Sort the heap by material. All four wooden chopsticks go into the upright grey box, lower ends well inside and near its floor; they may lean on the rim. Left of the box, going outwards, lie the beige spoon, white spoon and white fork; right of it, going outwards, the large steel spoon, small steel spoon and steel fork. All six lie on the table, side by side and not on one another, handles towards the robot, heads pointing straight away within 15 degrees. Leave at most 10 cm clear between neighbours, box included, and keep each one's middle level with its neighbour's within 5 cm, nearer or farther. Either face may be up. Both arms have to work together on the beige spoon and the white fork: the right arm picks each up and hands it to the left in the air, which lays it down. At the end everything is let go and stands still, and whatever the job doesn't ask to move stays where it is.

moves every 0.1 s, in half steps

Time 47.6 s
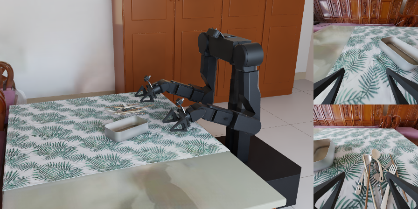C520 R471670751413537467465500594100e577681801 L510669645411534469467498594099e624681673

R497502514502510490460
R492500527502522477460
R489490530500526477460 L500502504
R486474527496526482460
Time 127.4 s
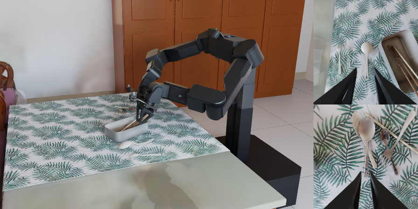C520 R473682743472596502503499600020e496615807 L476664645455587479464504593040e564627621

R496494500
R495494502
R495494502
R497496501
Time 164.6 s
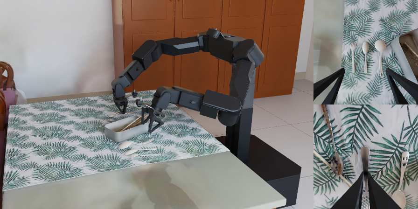C520 R451690741517599504531499405010e490598781 L485664628454587484466499594098e580632615

R495514502501500503527
R495510502501500503527
R500508500502500501522
R500508500502500501505
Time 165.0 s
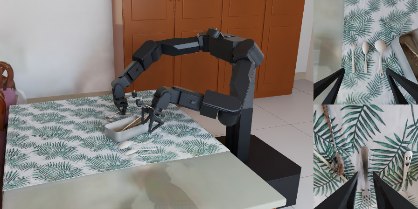C520 R450691741516599504530499405035e490598781 L485664628454587484466499594098e580632615

R498508499
R501508498
R501508498
R501506496
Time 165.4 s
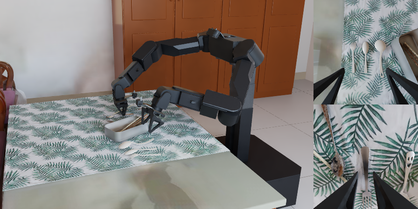C520 R450692742516599505530500405035e490599781 L485664628454587484466499594098e580632615

hold
hold
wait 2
R497474508
R497448514
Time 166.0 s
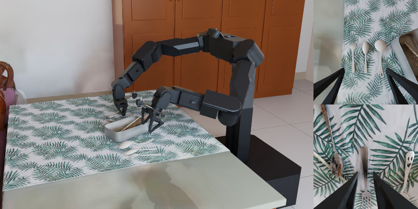C520 R451691741517598505530500405035e490598781 L485664628454587484466499594098e580632615

R499428515497502501500
R492416521496506505500
R500442528492516505490
R510466531487524506490
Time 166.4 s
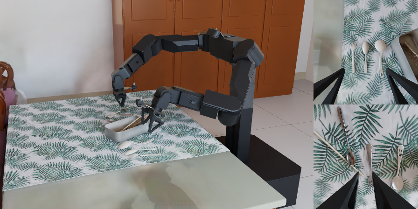C520 R448679746512599502521499402028e491590790 L485664628454587484466499594098e580632615

R517480540487528506494
R518484545486528508500
R520486539485528507500
R519486537485528505500
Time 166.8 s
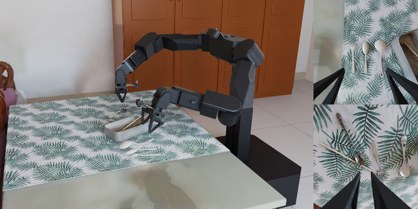C520 R448676754503600493502493400025e492589803 L485664628454587484466499594098e580632615

R520496520492554497500
R519502507498582489500
R511500487497588486500
R501496481496592488500
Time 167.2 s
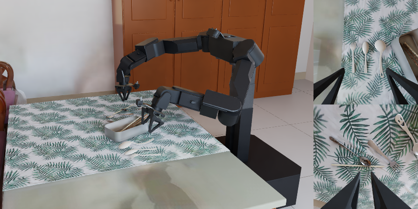C520 R451676758501600492444494417025e494598810 L485664628454587484466499594098e580632615

R497496486494594487500
R502500488491600484500e513554516
R493498508500610483500
R490498528508626479500
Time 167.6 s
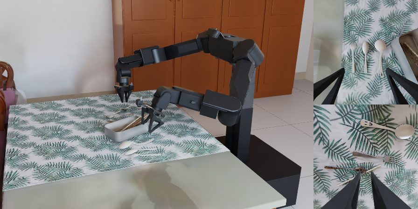C520 R452675749500598482414491451025e496609810 L485664628454587484466499594098e580632615

R496504552514632473500e517490553
R506510560516620474500
R523500541499568491500
R529498530490530505500
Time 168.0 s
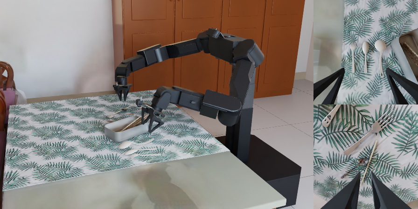C520 R449677760499599489405503531025e500609820 L485664628454587484466499594098e580632615

R522484532484524509500
R513480552486530510500e540482577
R514492548488530510500e537486567
R520502537490526509500
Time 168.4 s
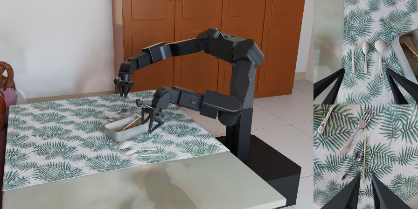C520 R449674768486597479416499554025e507608834 L485664628454587484466499594098e580632615

R524510515494512504500
R520514499
R503512492
R501518496
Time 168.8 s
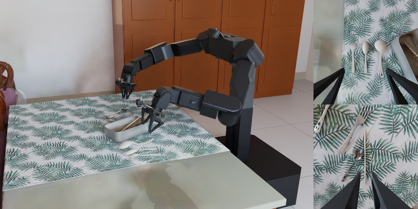C520 R452676769484596478418499557025e509609837 L485664628454587484466499594098e580632615

R502520501
R503520499
R501518498
R502520501
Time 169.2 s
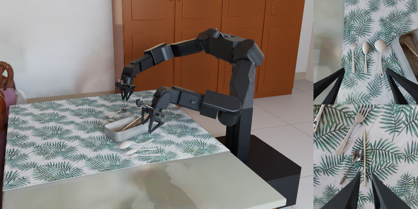C520 R451679769483596477418499557025e509610836 L485664628454587484466499594098e580632615

R502520501
R504516501
R504510500
R504506500
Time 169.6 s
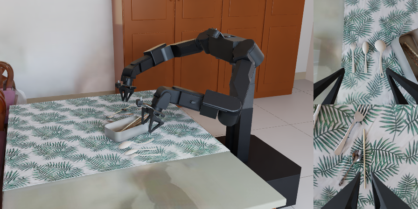C520 R451681769483596477418499557025e509611835 L485664628454587484466499594098e580632615

R504506500
R504506500
R504506500
R504504501
hold
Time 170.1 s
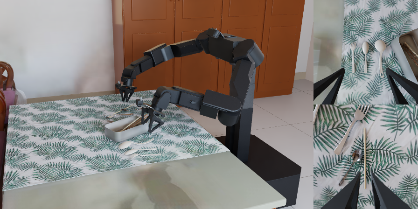C520 R451682769484596478418499557025e509611835 L485664628454587484466499594098e580632615

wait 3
R500528496
R499558491
R505556493
R506542496
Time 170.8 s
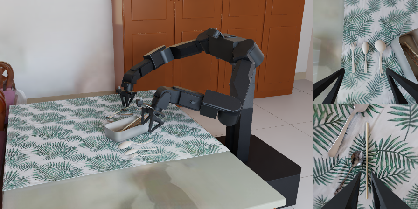C520 R452690768484596478417500556025e508614832 L485664628454587484466499594098e580632615

R494524500
R491520501
R498520499
R501512498
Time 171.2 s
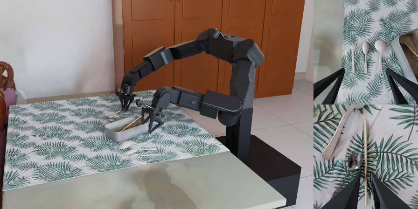C520 R451693767484596478418499557025e507616831 L485664628454587484466499594098e580632615

R500506500
hold
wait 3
R500504500501500498476
R500504500501500498476
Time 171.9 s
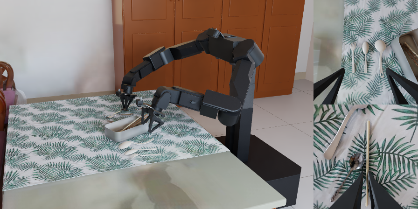C520 R451693767485596477417500555008e507616831 L485664628454587484466499594098e580632615

R497504503500502500488
R499498504
R500498506
R500498504
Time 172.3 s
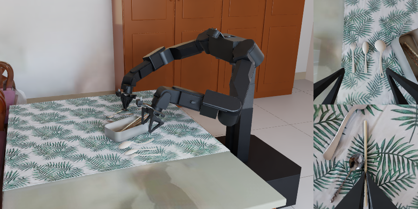C520 R451693767484596477417500556004e507616831 L485664628454587484466499594098e580632615

R502482501
R504464501
R504438500
R503420499
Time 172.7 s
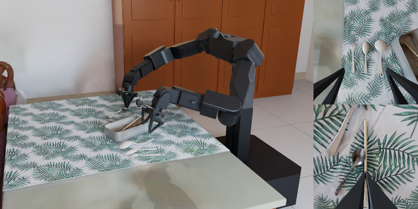C520 R454689768486597480417500556004e508614833 L485664628454587484466499594098e580632615

R500400494494500504497
R505396491494500504497
R505430491494498504497
R499462491494498504497
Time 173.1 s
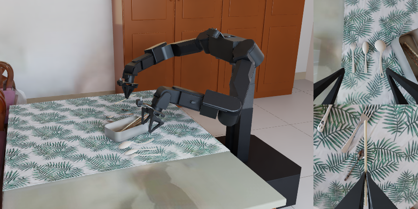C520 R454676768485597479417499556004e509609837 L485664628454587484466499594098e580632615

R500486494
R500488496
R500488496
R500488496
R499488497
R498490499
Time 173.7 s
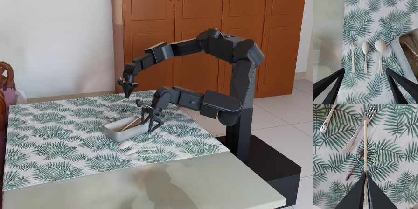C520 R455675767485596478417500556004e509609837 L485664628454587484466499594098e580632615

R497494501
R496496500
hold
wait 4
R504496472505502498497
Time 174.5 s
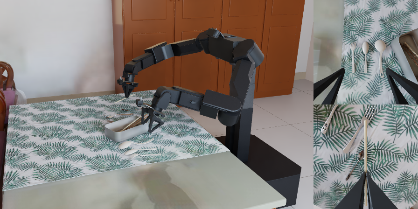C520 R454674767485596478417500556004e509608837 L485664628454587484466499594098e580632615

R507492441508504495497
R514490405507498494497
R517496419502492494497
R518500434505494493497
